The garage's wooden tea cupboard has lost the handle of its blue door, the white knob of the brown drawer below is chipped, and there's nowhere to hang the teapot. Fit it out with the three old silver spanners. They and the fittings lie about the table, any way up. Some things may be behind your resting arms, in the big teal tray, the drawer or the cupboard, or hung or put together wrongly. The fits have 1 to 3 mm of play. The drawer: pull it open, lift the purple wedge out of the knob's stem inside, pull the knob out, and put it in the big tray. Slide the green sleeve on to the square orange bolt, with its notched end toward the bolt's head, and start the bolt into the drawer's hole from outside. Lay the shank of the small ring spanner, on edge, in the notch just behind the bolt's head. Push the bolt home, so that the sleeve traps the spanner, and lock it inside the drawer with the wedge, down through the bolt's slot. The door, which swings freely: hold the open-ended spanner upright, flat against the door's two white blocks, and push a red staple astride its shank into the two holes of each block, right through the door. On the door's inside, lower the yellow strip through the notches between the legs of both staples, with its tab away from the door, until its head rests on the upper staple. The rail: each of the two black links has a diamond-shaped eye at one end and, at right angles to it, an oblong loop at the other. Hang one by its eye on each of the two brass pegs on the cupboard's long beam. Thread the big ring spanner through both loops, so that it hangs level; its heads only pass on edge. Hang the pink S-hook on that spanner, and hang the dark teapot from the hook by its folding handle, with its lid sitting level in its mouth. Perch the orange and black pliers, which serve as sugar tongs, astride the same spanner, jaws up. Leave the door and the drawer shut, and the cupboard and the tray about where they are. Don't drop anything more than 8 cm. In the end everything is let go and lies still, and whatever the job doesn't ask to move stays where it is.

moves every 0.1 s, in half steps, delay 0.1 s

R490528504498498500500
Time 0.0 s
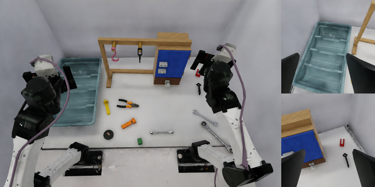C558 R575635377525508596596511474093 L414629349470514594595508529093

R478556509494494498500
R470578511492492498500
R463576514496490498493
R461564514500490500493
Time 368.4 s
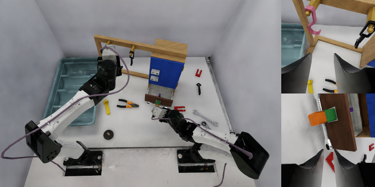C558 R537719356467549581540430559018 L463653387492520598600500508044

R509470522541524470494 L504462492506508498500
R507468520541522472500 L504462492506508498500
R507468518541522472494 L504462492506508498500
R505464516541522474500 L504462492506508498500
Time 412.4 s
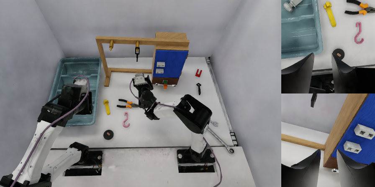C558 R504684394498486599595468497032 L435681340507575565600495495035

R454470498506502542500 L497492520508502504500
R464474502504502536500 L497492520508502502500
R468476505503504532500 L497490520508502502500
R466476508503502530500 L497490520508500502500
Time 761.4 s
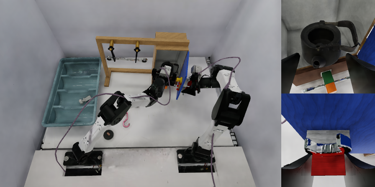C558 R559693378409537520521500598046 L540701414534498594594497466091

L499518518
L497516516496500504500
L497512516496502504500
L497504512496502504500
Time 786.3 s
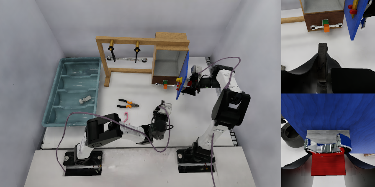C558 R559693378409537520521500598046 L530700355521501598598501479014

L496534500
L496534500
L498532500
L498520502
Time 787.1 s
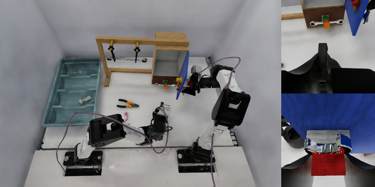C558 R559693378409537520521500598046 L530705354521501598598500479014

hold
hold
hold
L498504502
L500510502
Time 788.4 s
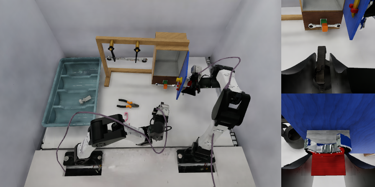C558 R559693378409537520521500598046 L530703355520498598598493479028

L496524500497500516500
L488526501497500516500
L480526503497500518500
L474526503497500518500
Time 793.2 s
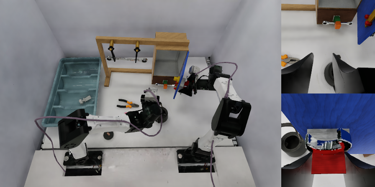C558 R554693379411534532533500594046 L515692359518527594598489484038

R461498518496538498490 L433562485433500521500
R457498520496542500490 L431554483435500519500
R453498526496548500490 L431550479435500517500
R451498530496550502490 L431548477435500517500
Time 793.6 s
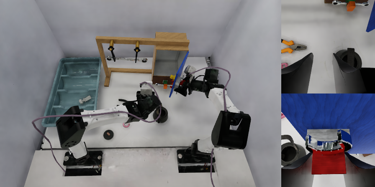C558 R549693381418535546548500587046 L508699361515553584599489489039

R450498536496554502490 L431548475435500517505
R450498540498556504490 L433548473433500517505
R452498544498556504490 L435554471433500517505
R454498548500558506490 L434560469431500519500
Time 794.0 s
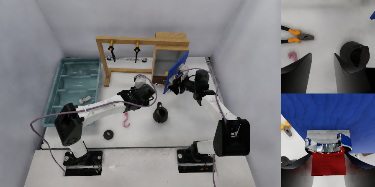C558 R542693385432536563568500573046 L501701363514572568599488493044

R458498550500556506490 L434564465429500519500
R460498552500556506490 L434560463429502519500
R465498556500556506490 L434554463429502517500
R469498558500556504490 L434548461429502517500
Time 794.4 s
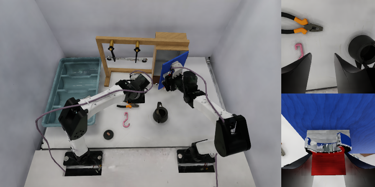C558 R535693392450536579585500553046 L494707364510588547599489500045

R473498559500556504490 L434546459429504517505
R477498559500554504490 L432542457429506515505
R481498557500550504490 L432540453427506515506
R487498555500548504490 L432536453427506515500
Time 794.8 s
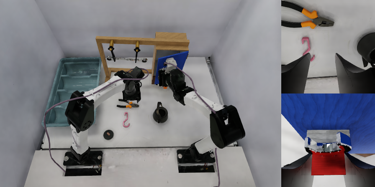C558 R531693400473536589596500529046 L487712365507597523600492506050

R490498549500542502490 L436538451429506513500
R494498542500536502490 L439538447432508511500
R497498528500526502490 L451528444444508511500
R499500520498518502490 L463522446458508508500
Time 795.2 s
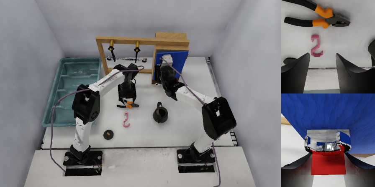C558 R529693407491535593600500509046 L480718366503600500600497509052

R499500516498514502490 L476518451468508507500
R499500514498512502490 L480518455474508505500
R499500512498512502490 L480524457476506507500
R499498512498510502490 L478530457476506509500
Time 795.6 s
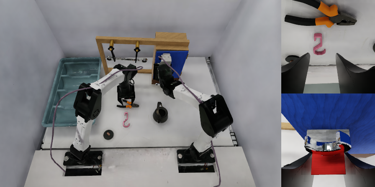C558 R529693409497535594600500503046 L479720364504600494600497508052

R498498510498508502490 L476530457476506509500
R499498512498508502490 L478524457476506509500
R501500512498510502490 L478520459476506509500
R499498514500512502490 L478516459478506509500
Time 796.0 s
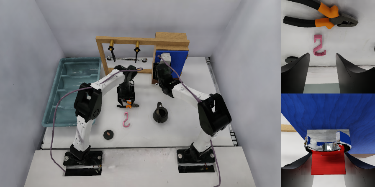C558 R529693410500535594600500500046 L479721364504600493600497507052

R499498514500512502490 L478516459478506509500
R500498510500508502490 L478514459478504509500
R498498508 L478514459478504509500
R498500506 L476514457476506509500
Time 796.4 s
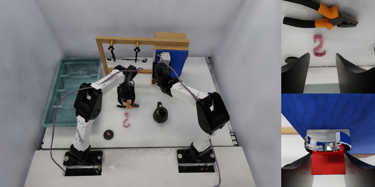C558 R529693412503535594600500497046 L479721364504600493600497507052

R498500506 L476514459476506509500
R498500506 L476514457476506509500
R498500506 L478514459476504509500
R498498506 L478514459478504509500
R498500504 L478514459478504509500
L476514459478504509500
L476514459478504509500
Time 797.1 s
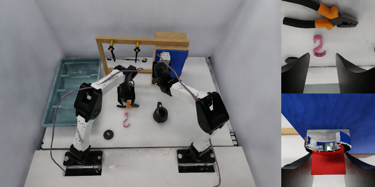C558 R529693412504535594600500496046 L479722364504600493600497507052

L476514457476504509500
L476514457476504509500
L476512457476504509500
L476512457478504509500
L476514457476504509500
L476514457476504509500
L476512459478504509500
L476512459478504509500
L476512459478504509500
L476512459478504509500
L476512459478504509500
L478512461478504509500
L480508467482504507500
L485504475486502505500
L489498482490502504500
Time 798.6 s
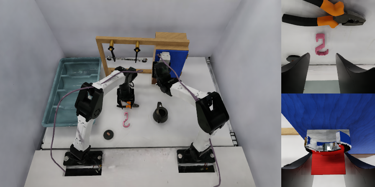C558 R529693412504535594600500496046 L478724361502599487600499506052

L491496486492500502500
L491496488494500502500
L493496488494500502500
L494496490494500502500
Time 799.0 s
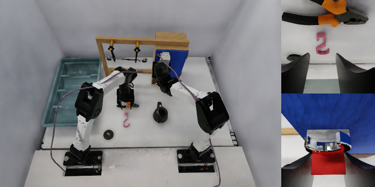C558 R529693412504535594600500496046 L477724360501599486600499505052

L491514486494500502493
L491526484492502502493
L491538482492502502494
L496534490
L498530494
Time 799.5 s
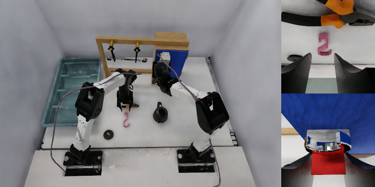C558 R529693412504535594600500496046 L476727358500598483600501505045

L500524498
L500520498
L500520496
L500520494
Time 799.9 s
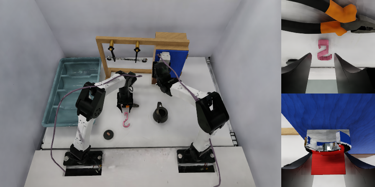C558 R529693412504535594600500496046 L476731358500599483600501505045

L498522494
L498516494
L500510496
L500504496
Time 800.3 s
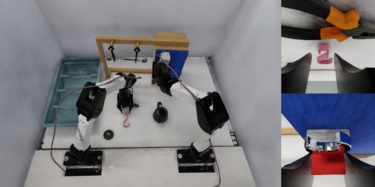C558 R529693412504535594600500496046 L476734358500599483600501505045

L500502496
L498500494
L498500494
L498500494
L498500494
L498500494
L498500494
L498500494
L498500494
L500500496
hold
L500506496
L500512496
L500516496
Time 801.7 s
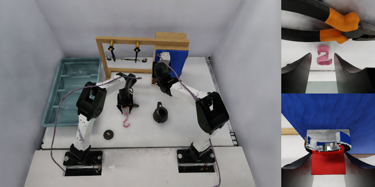C558 R529693412504535594600500496046 L476734358500598483600500505045

L500520496
L500516498
L502508500
L502504500
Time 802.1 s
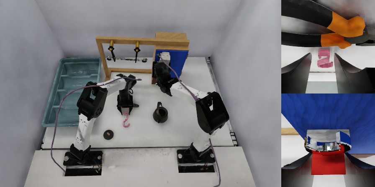C558 R529693412504535594600500496046 L476737357500598482600501505045

hold
hold
hold
L500500498498500500460
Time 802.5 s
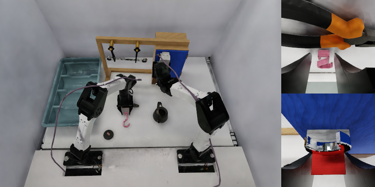C558 R529693412504535594600500496046 L476737357500598482600501505045

L500500498498500500460
L500500498498500500467
L500500500500500500480
L502500500500500500480
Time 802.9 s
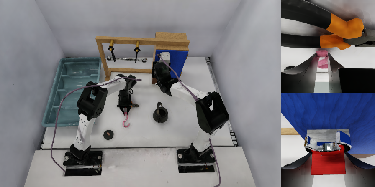C558 R529693412504535594600500496046 L476737357500598482600501505020

L502500500500500500480
R498500502500502502531 L500490500
R498500502500502502531 L500478500
R498500502500502502529 L500460500
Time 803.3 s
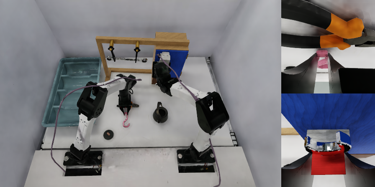C558 R529693412504535593600500496059 L476737357500598482600501505020

R500492502 L500440500
R500484500 L502420502
R500484500 L504406506
R499478480 L502420502
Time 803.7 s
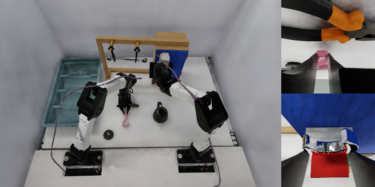C558 R529694412504536593600499496076 L476733357499598480600502505020

R498470460 L502434500
R495462432502500504500 L500448498
R494454406502500506500 L502456502506500496490
R500456404 L504458506506500496490
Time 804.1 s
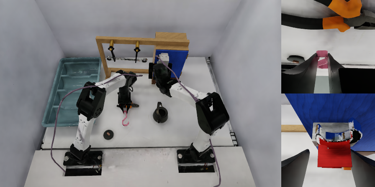C558 R527692408502536593600500498076 L475729356498598479600503505020

R494462408500500510491 L506460506508500496490
R488474410499496512491 L506460508508500496490
R482486405495492514493 L506460508508500496490
R486492425495494512500 L506460508508500496490
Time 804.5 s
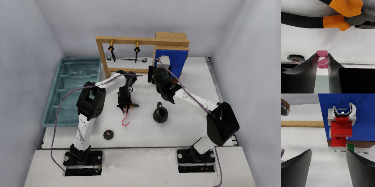C558 R522685396495534594600506503067 L475729356498598478600503505020

R482488425497494514492 L506462508508500496490
R478488423497492516492 L506462508508500496490
R472490409495488518494 L506462508508500496490
R481490425495490516500 L506462508508500496490
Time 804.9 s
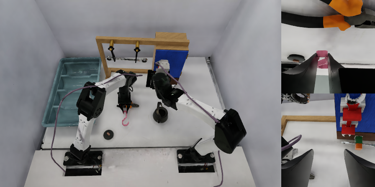C558 R517681386487533593599514509059 L475729356498598478600503505020

R481486427497492518492 L510446510514506489490
R479490425495490518492 L515432513519512485490
R468494411495486518494 L521420515525516481490
R479496427495490514500 L519430513523516483490
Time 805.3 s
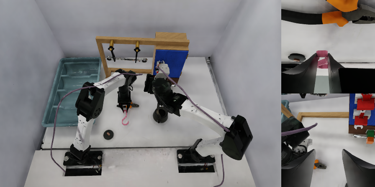C558 R511677376477531592596523517052 L476726357500598481600500503020

R481492429495490516492 L521434513521516481490
R483494429495492516492 L523438511521518481490
R474494417495488516494 L527434513523522479490
R485496431497492514500 L525438513523518481490
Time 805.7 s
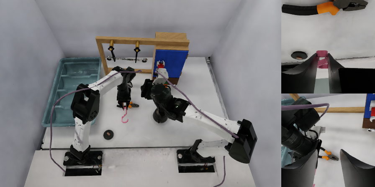C558 R504673366465529589591532525044 L477719358505599488600494496020

R487494435497494514492 L527434515525518481490
R487494435497494514492 L529434517527520479490
R478490423497492516494 L531430519529522477490
R487494439497494514500 L529438517525518479490
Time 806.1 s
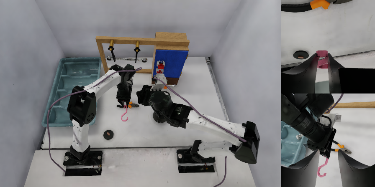C558 R498669355455526585586540533036 L478713358511599494599488488020

R504504466496502508500 L533426520529522475490
R518512491498508502500 L537414522535526472490
R520518497498508498500 L541402524539532468490
R520518497498506498500 L545390524542534464490
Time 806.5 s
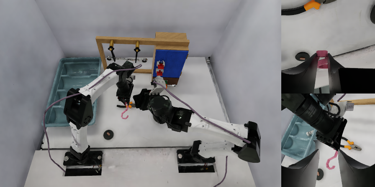C558 R495667349451524584582545536036 L480706360519598501596482478020

R518518495498506498500 L545386526544536462490
R518518495498506498500 L545390524544536462490
R518516497498506498500 L545392524544536464490
R518516495500506496500 L547390524544536462490
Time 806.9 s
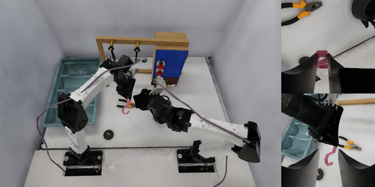C558 R495667349451524584582545535036 L484693362533594512588474461020

R518516495500506496500 L549386526546538462490
R518516495500506496500 L549382526546538460490
R518516497500504496500 L547380524546538460490
R518516497 L547378524546538460490
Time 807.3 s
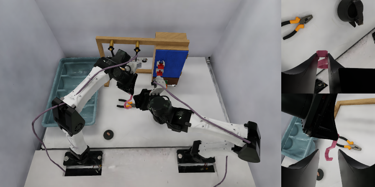C558 R495667349451524584582545535036 L488682364548586519577470444020

R518516497 L545382520546536462490
R518516497 L539390520542532464490
R518516497 L533400520538526466490
R516512497 L525418519531520473490
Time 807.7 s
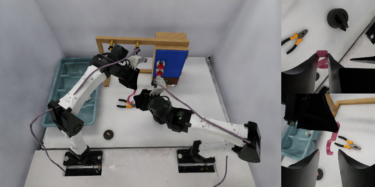C558 R496668349451524584582545535036 L493671365561576521563469429020

R512508497 L523424517529516475490
R512508497 L521426515529514477490
R512508499 L521426515527514477490
R512508499 L519426517527512477490
